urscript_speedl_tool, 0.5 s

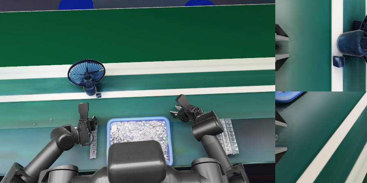R 217 1186 381, -44 80 41, 68 0 73, 38. L -251 1188 331, -2 84 54, 100 0 4, 25. Camera 1214, 1 92 39, 100 -1 0

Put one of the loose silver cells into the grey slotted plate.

speedl(in_tool([0.000, 0.000, 0.000, 0.00, 0.00, 0.00]), a=5) # right
rq_move(164) # right
speedl(in_tool([-0.011, -0.001, 0.007, 0.00, 0.00, 0.00]), a=5) # left
rq_move(193) # left
